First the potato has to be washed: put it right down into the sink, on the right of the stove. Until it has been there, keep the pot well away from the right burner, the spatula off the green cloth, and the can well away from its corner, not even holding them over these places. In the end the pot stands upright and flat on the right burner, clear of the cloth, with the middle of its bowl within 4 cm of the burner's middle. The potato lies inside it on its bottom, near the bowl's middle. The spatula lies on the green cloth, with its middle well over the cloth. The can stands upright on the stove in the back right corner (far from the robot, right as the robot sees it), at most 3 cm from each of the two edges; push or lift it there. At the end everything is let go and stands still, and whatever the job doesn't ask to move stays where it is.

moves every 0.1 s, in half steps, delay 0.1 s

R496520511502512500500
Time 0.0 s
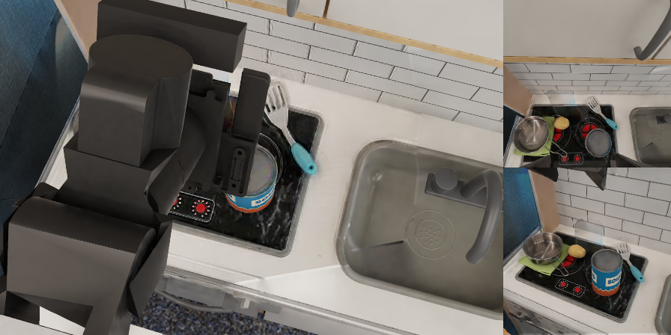C574 R486640300520567571597497476074

R490540520504524503500
R472582509498536508500
R458622488491546513500
R452642442482556517492
R455638409478562518492
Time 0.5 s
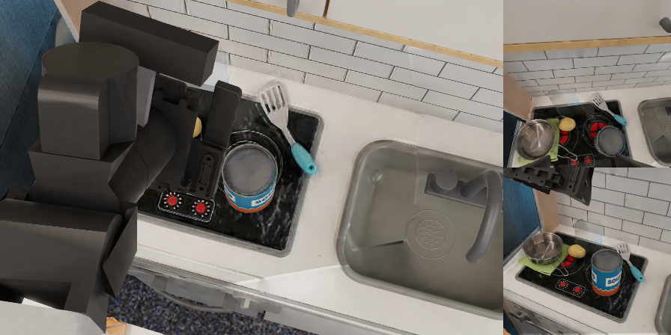C574 R479650301526569568594499465072

R465614391482568519494
R472596384484570517500
R477588402484564517500
R479588420482560517500
R485572481486556518500
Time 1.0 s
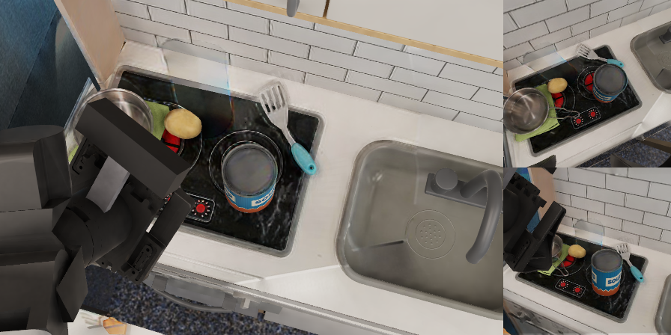C574 R468670284538579549575505434063

R489558533489554516500
R493548584487548516500
R492530623493542517500
R499520636498526510500
R505522629499512506500
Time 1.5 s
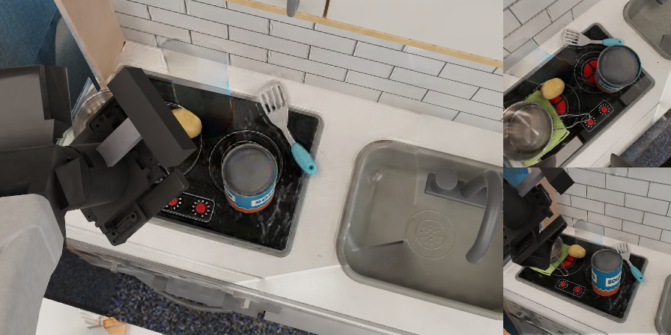C574 R466678299541585534557505418063

R510532594
R512540572498502502500
R519550536494502501500
R522558513492502500500
R516546501492502500500
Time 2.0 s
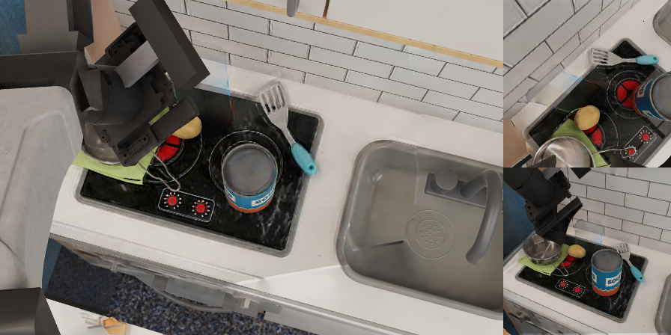C574 R468683318542585533553507416063

R511534496494500501500
R506528491492500500500
R504526489492498500500
R503528486489500502500
R503528486489500502500
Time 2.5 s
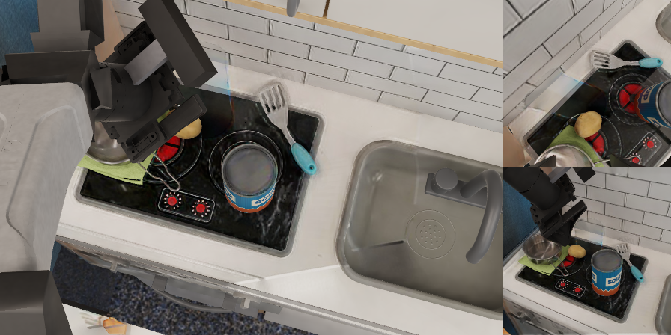C574 R469684319542584534553507416063

R503526486491500502500
R502518488494500501500
R502508490
R500506492
R499504494
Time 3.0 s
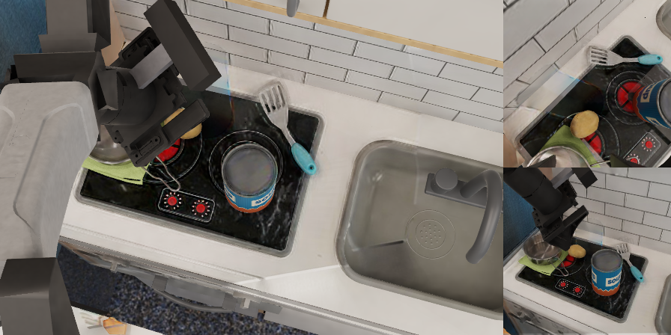C574 R469687318542586531553505415063

R499502496
hold
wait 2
R513502519504498501500
R525506538508498500500
R537524548508498500500
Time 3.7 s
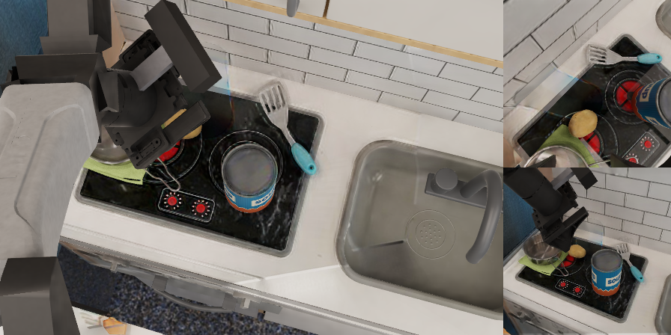C574 R470688318541586531553505416063

R542536555510500500500
R528544542508500500500
R516546532506500499500
R504536521
R502532511502498500500
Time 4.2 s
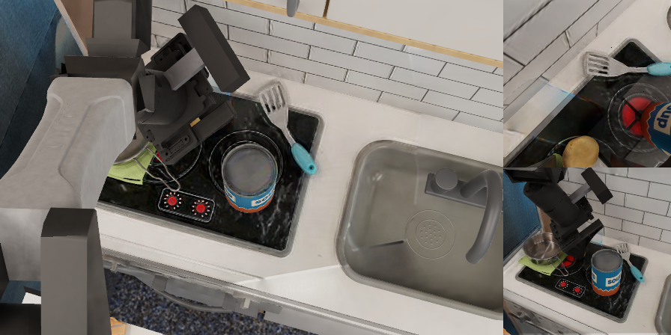C574 R476698322542586530552504415063

R501520504
R502508509
R502500509
R502500509
R503500507
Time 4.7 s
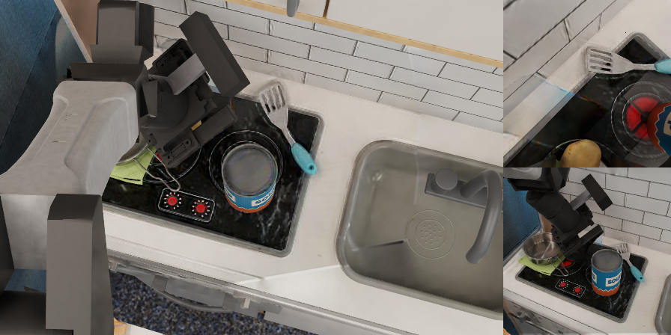C574 R476701322541586529553504415063

R503500507
R503500505
R501500504
hold
hold
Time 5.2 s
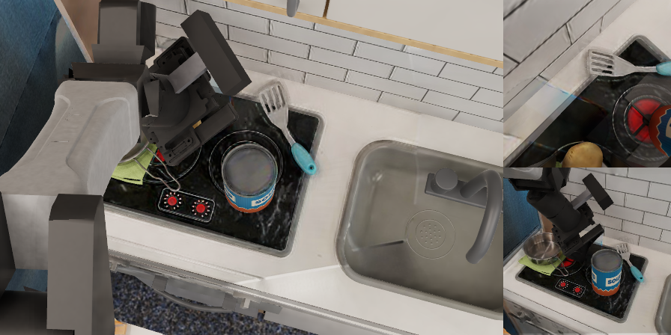C574 R476700322541586530553505415063

hold
hold
hold
hold
R500498502500500500460
R500498502500500500460
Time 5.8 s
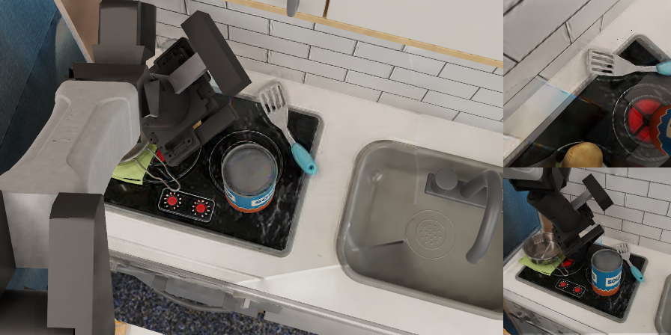C574 R476701322541586530553504415050

R500500500500500500460
R500498500500500500460
R500498502500500500460
R500498500500500500460
hold
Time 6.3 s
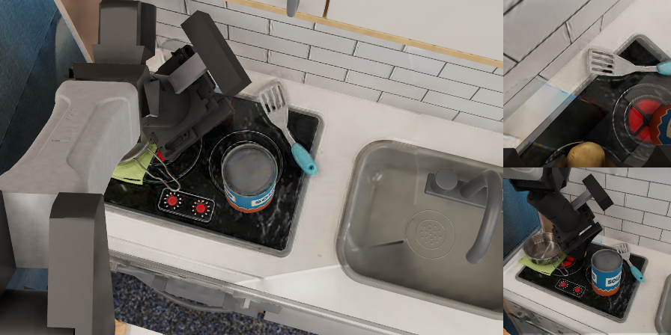C574 R476701322541586530553504415041

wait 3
R500470498
R499442494498500500490
R501424455496500499490
R501408421498500500490
R504400378500498500490
R509408353
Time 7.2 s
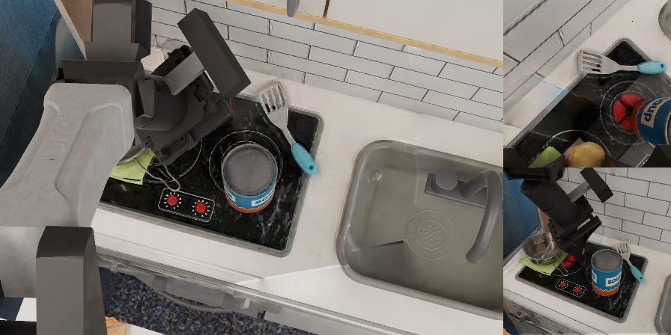C574 R476692316541586529553503415041

R523428343496492501490
R533440345494490501490
R554454370496476499490
R568462395498466498490
R595482431497448493490
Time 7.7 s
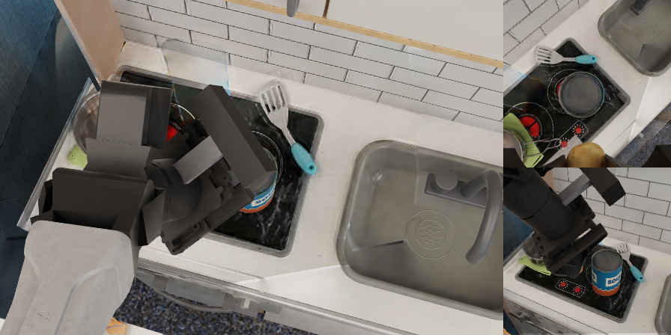C574 R486676287539586532557505418041

R614498459496434491490
R629508495496424487490
R635510521499420484490
R633520541499420484490
R634516555502422482490
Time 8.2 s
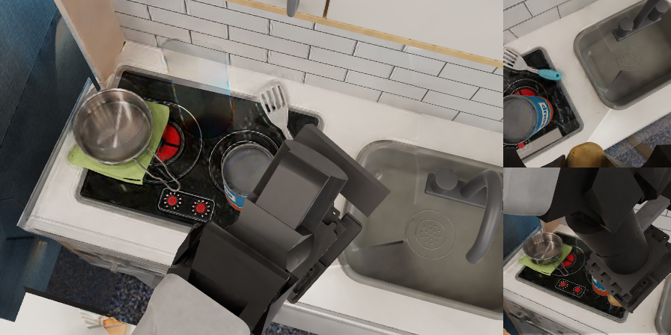C574 R512680280528589536580499440041

R634524563504428480490
R632534563504432482490
R626550562504444482490
R622562561503456484490
R602578553507472485490
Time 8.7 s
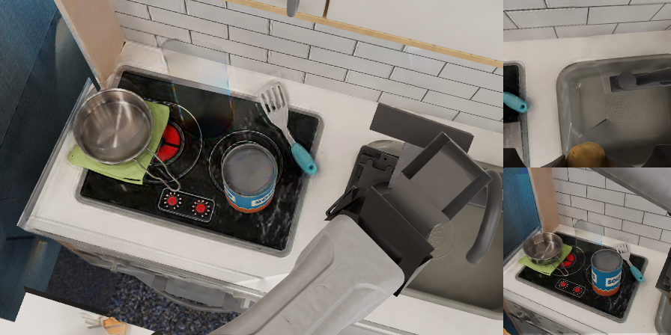C574 R538692290518588543595495470041

R586590548509486487490
R546592525505494493490
R518588510503498496490
R503562505502498498490
R498544500502498498490
